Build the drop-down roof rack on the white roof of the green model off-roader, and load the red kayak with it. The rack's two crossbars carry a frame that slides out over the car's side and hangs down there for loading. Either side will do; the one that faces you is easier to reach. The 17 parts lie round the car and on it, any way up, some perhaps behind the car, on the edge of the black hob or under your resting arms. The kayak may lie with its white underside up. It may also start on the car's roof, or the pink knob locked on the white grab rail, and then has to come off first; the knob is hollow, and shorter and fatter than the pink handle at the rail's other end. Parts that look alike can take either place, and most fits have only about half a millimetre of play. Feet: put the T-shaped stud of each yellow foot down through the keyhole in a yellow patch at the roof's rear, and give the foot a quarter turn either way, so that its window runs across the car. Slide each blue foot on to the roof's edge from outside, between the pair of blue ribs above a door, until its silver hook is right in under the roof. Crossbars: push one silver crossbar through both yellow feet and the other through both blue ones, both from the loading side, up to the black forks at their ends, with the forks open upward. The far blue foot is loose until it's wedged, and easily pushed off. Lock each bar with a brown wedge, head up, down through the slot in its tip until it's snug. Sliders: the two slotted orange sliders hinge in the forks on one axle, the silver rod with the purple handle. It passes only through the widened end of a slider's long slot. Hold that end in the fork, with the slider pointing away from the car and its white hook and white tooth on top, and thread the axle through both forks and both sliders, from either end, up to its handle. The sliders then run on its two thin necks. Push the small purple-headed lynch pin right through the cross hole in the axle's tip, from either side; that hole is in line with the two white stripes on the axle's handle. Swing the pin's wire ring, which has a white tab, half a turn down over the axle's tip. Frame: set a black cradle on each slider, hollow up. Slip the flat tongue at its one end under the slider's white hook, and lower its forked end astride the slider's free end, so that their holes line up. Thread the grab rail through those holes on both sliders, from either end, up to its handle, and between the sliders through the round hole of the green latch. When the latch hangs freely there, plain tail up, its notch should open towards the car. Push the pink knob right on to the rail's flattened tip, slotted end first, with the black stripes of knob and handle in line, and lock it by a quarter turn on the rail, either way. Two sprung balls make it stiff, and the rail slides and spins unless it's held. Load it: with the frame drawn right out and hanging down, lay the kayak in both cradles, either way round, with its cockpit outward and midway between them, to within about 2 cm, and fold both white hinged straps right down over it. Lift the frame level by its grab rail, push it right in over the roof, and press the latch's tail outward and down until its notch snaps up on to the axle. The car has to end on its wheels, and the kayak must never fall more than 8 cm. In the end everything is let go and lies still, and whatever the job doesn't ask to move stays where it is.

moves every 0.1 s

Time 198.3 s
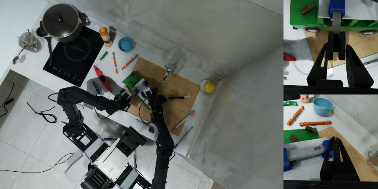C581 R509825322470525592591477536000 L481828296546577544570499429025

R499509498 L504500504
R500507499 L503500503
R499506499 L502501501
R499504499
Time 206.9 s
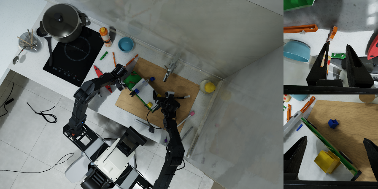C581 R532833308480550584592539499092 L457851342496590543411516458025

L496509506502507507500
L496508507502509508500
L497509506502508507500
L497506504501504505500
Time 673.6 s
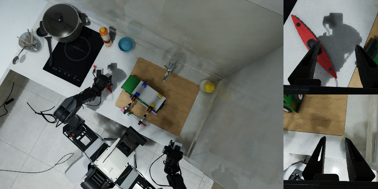C581 R550817228525570567593501464030 L442834335511574567599487498057

L493507510493484502500
L491508510494484502500
L491510509493484502500
L490512508493483502500
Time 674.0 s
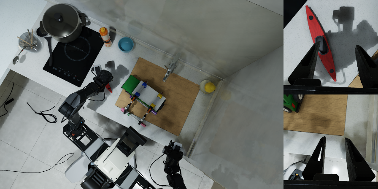C581 R550817228525570567593501464030 L437837337493580559597491523057

L490515507493483502500
L488519506493483502500
L489523504494486502500
L491523501495489501500
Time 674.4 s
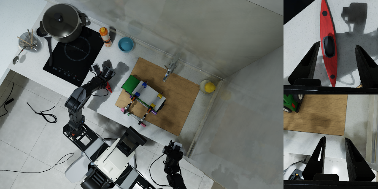C581 R550817228525570567593501464030 L433843339480584550590496543057

L493521500496491501500
L496515501497493501500
L499512501499496500500
L500510501
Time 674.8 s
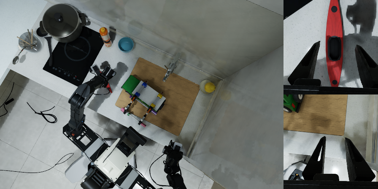C581 R550817228525570567593501464030 L430850338473586543585501552057

L500509500500499499500
L500507500
L500507501501498499500
L501507501
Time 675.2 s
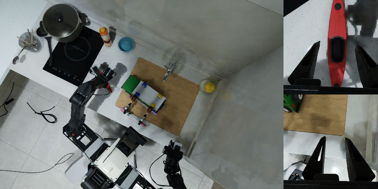C581 R550817228525570567593501464030 L429853337472586541584502554057

L501507501500499499500
L502504501
L502501502
L503500502
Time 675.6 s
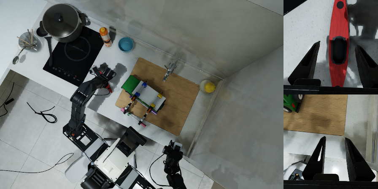C581 R550817228525570567593501464030 L428855337471587540584503554057

L503499502
L503499502
L503499502
L503499501
L502500501
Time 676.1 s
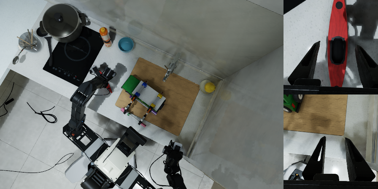C581 R550817228525570567593501464030 L429855337471587541584502555057

hold
hold
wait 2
L500507503500499499500
L499514505
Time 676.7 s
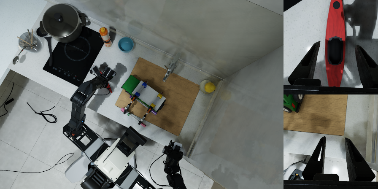C581 R550817228525570567593501464030 L429856338473587542584500555057

L498516505499498500500
L496515504
L497512504
L497510504
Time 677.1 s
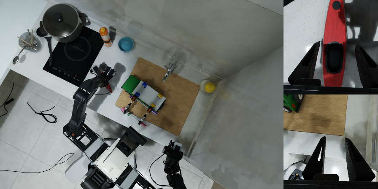C581 R550817228525570567593501464030 L429860340473587541583500556057

L497509503
L497506502
L497506502
L497507502
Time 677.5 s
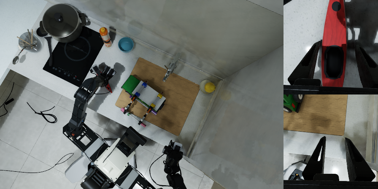C581 R550817228525570567593501464030 L428863341473587541583500556057

L497507502
L497504501500500500460
L498502500500500500460
L499501500500501501460
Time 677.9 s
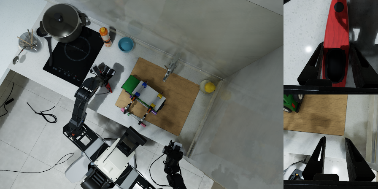C581 R550817228525570567593501464030 L428864341473587541583499556040

L499500500500501501460
L499501500499500500460
L499501499499500500460
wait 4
L500488499
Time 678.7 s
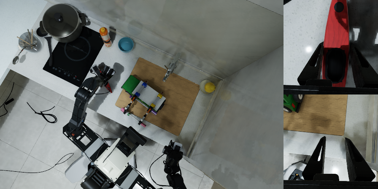C581 R550817228525570567593501464030 L427864341473587540583500556040

L500477498
L493473491500508501490
L487474487502516501490
L486481481501518501490
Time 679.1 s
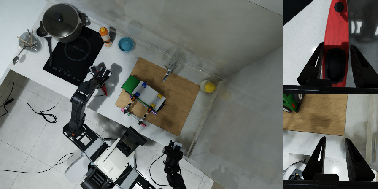C581 R550817228525570567593501464030 L424858338475588541589505545040

L491484481501518501490
L497485483502518501490
L500486483502518501490
L503487482501518501490
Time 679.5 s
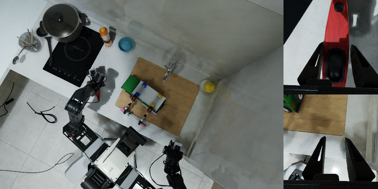C581 R550817228525570567593501464030 L421854329484588545598509517040

L505487482501519501490
L507487483502519500490
L507487483503519500490
L508488482503519500490
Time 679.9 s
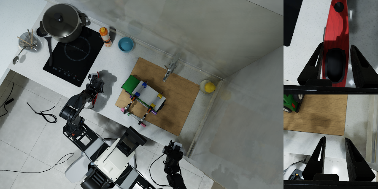C581 R550817228525570567593501464030 L423851321494588547599513489040

L509488482503519500490
L510487483503519501490
L511487483504519501490
L511488482503519501490
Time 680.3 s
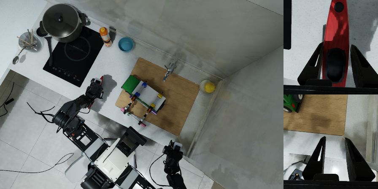C581 R550817228525570567593501464030 L426848314504587549591516463040

L511489480503519501490
L512488481504519500490
L513489480503520500490
L514489481504520500490
